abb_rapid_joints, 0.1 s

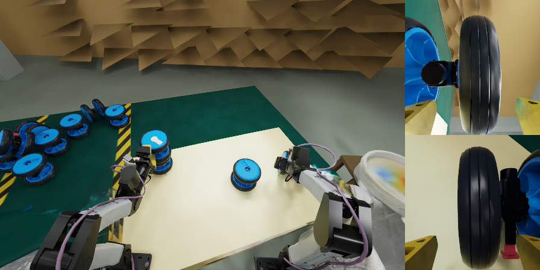R joints -11 94 58 -11 6 7, 419 -415 114, 64 -24 -73, -36 -93 -1, 73. L joints -7 78 24 56 -1 -91, 394 264 219, 99 -11 1, -1 2 100, 73. Camera -71 19 842, 68 1 -73, 3 -100 2
T_ROB_R: MoveAbsJ [-11.4,93.7,57.5,-11.0,6.3,7.0], vmax, fine, tool0;
T_ROB_R: g_MoveTo 73.0;
T_ROB_L: MoveAbsJ [-6.9,78.3,23.5,55.6,-0.9,-91.3], vmax, fine, tool0;
T_ROB_L: g_MoveTo 73.0;

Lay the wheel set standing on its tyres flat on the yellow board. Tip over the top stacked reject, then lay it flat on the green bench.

T_ROB_R: MoveAbsJ [-11.4,93.6,57.8,-10.8,6.2,6.8], vmax, fine, tool0;
T_ROB_R: g_MoveTo 72.1;
T_ROB_L: MoveAbsJ [-6.8,78.1,23.6,55.4,-0.7,-91.3], vmax, fine, tool0;
T_ROB_L: g_MoveTo 72.1;
